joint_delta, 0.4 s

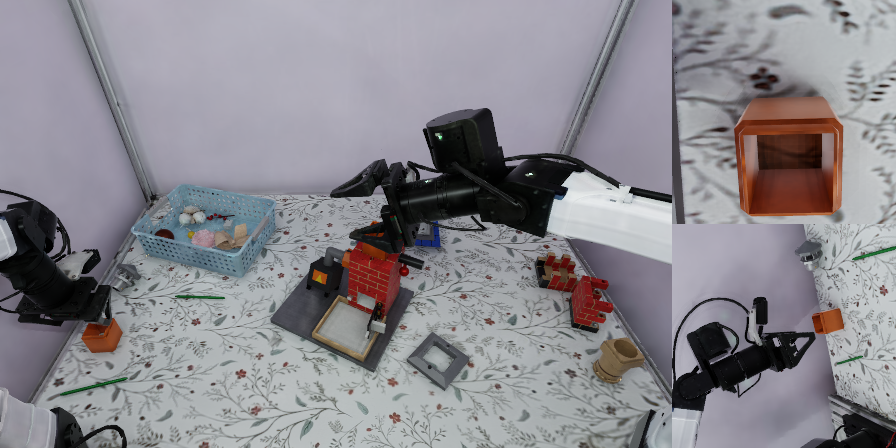R joints 48 92 84 -18 -23 84, 270 5 320, 26 88 -41, -19 -37 -91, 73. L joints 20 81 54 -55 3 18, 244 483 98, 17 1 -99, 3 -100 -1, 85. Camera -184 17 678, 77 1 -64, 1 -100 -1

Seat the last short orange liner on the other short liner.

R484561566494383574501 L500500500500500500501
